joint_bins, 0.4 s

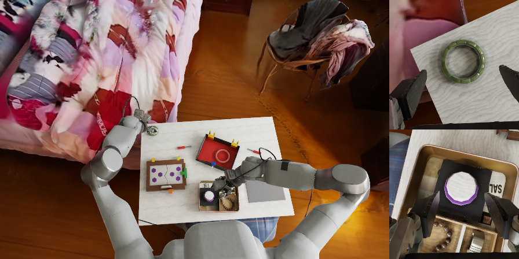R joints 32 38 -95 113 46 -20 -34, 316 -56 118, -10 48 -87, 98 18 -1, 55. L joints -34 -66 120 -52 -124 26 13, 707 274 81, 35 -14 -93, -36 -93 1, 81. Camera 49 49 1391, 44 -2 -90, -6 -100 -1

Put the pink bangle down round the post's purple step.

124 126 134 128 125 125 126 142 128 128 128 128 128 128 128 207
